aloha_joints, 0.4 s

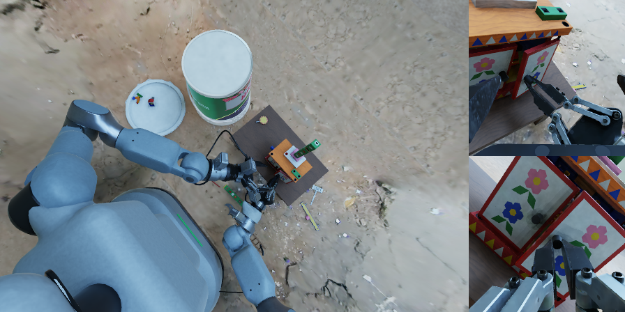R joints -38 55 -68 84 13 -3 68, 445 -68 212, 97 23 -11, 24 -68 69, 9. L joints 51 -45 33 -111 -61 2 -17, 406 -46 285, 63 -65 -42, -52 -75 40, 101. Camera 274 3 1205, 9 11 -99, 77 -64 0
[0.883, -0.793, 0.581, -1.930, -1.063, 0.043, -0.300, 0.99, -0.664, 0.964, -1.178, 1.471, 0.220, -0.054, 1.180, 0.09]

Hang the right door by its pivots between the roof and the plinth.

[0.883, -0.793, 0.581, -1.930, -1.063, 0.043, -0.300, 1.00, -0.669, 0.992, -1.180, 1.410, 0.173, -0.011, 1.225, 0.00]
